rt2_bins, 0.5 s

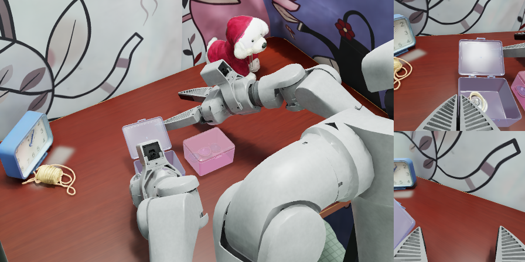R 475 -41 58, 74 44 -50, 51 -86 0, 118. L 333 132 53, 77 -19 -61, -23 -97 3, 1. Base. Camera -455 547 1004, 60 -43 -68, -58 -81 0

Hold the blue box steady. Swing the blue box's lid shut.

0 96 134 159 128 126 128 2 128 128 128 128 128 128 255 128 128 128
